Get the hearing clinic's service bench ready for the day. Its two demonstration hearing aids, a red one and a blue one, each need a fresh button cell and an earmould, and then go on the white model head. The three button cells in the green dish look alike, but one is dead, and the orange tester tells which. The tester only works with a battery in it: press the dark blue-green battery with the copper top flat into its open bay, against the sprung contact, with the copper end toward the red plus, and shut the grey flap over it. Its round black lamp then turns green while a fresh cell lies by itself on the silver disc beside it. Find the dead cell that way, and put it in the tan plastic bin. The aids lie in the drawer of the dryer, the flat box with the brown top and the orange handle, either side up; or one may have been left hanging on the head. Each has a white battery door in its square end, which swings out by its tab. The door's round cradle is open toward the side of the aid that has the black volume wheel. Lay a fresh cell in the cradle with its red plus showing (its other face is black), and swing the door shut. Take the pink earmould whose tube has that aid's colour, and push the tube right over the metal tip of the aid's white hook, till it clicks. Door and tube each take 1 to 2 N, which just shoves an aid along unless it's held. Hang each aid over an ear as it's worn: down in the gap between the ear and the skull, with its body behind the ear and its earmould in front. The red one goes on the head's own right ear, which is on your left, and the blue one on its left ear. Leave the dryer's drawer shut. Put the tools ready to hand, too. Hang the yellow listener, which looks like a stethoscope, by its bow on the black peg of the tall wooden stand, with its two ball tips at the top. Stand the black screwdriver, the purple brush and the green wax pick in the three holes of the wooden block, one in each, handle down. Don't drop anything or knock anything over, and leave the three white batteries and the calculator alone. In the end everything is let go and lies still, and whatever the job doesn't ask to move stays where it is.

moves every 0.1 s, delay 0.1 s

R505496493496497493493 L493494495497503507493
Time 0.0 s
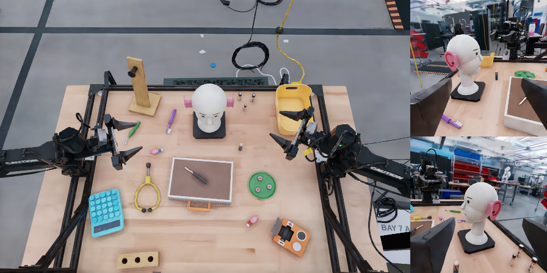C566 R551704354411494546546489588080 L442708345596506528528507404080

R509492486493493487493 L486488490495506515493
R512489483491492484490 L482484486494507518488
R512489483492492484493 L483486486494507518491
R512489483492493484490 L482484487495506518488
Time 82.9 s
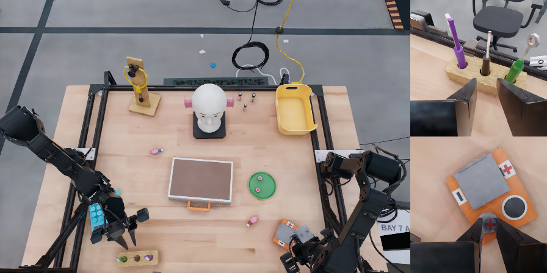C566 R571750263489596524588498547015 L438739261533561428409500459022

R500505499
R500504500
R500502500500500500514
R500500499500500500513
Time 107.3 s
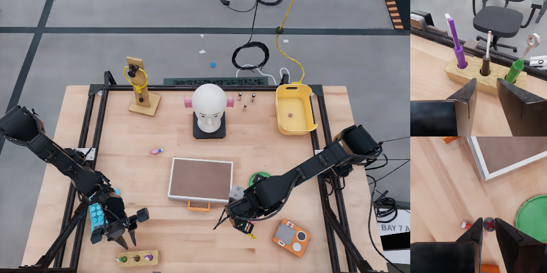C566 R526739295488599510544497590015 L438739261533561428409500459023

R482499512499495501490
R476499517499494501490
R468498522499493501490
R481499513500496500490
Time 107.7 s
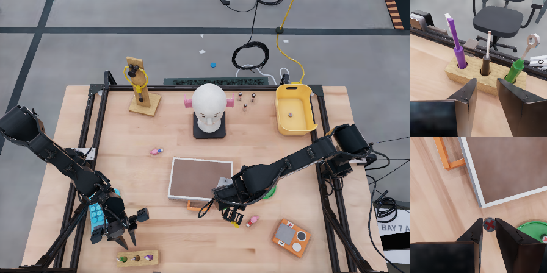C566 R517739301486599507537498593015 L438739261533561428409500459023

R481499513500495501490
R476500517500494501490
R469499523500493502490
R481499513500495501490
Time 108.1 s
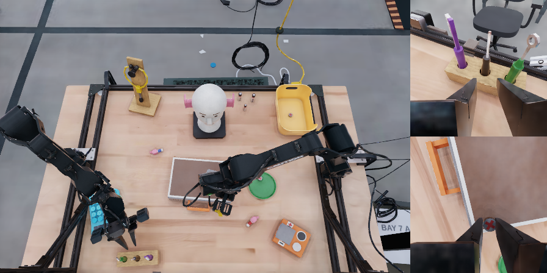C566 R508739308484599506530499595015 L438739261533561428409500459023

R482500513500495502490
R476500517500494502490
R469500522500493502490
R481500513500495501490
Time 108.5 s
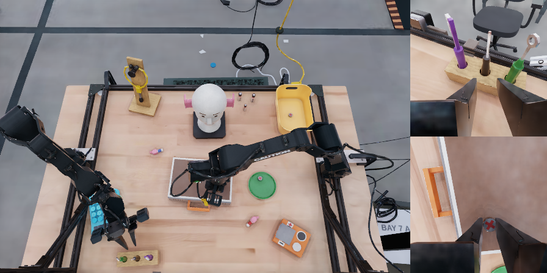C566 R498739314482598504523500597015 L438739261533561428409500459023

R481500512500495502490
R475501516501494503490
R469501522501493503490
R482501514501496502490
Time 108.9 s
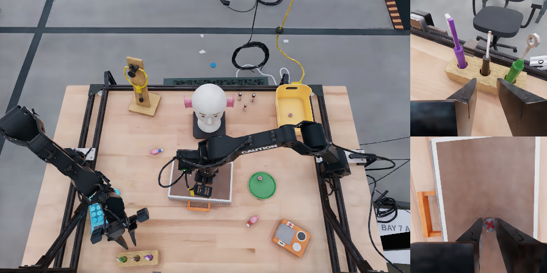C566 R489740321478598503515500599015 L438739261533561428409500459023

R482501513501496502490
R478502515501495502490
R476501517502494502490
R480500514502495502490
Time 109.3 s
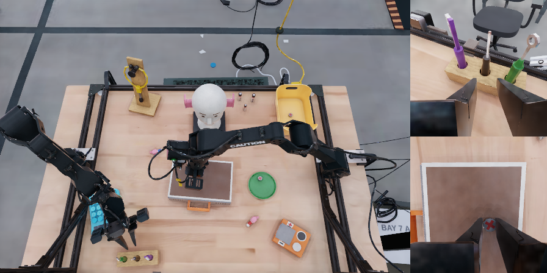C566 R481741327476597503508499600015 L438739261533561428409500459023

R489501507501497501490
R493504504500498501490
R493508505
R492507505500498501490
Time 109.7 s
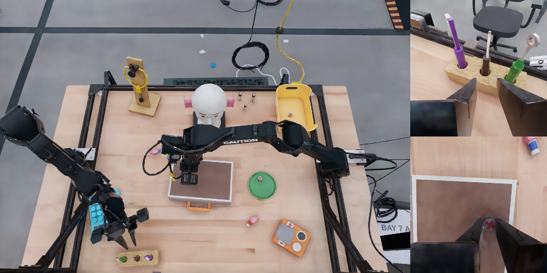C566 R477743329474597503505498600015 L438739261533561428409500459023

R494506504
R495505503501499501490
R496504502
R496503502501499501490
